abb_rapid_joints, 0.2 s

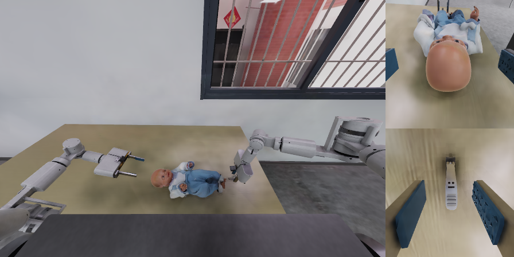R joints -16 66 -6 -79 80 71 -28, 402 -270 44, 1 8 -100, 100 -9 1, 44. L joints -110 -56 104 -76 -108 90 86, 400 320 168, -6 -94 -32, -100 4 6, 94. Torso joints 227. Base. Camera 56 -1 739, 77 0 -64, 0 -100 -1
T_ROB_R: MoveAbsJ [-15.7,66.1,-6.1,-78.9,79.9,70.9,-28.2], vmax, fine, tool0;
T_ROB_R: g_MoveTo 43.6;
T_ROB_L: MoveAbsJ [-110.3,-55.8,104.5,-76.0,-107.8,90.0,86.1], vmax, fine, tool0;
T_ROB_L: g_MoveTo 94.0;
Set_torso [227.4];
Set_base [0.0,0.0,0.0];

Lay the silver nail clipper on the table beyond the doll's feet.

T_ROB_R: MoveAbsJ [-11.6,63.8,-5.2,-82.5,82.8,74.2,-27.8], vmax, fine, tool0;
T_ROB_R: g_MoveTo 44.5;
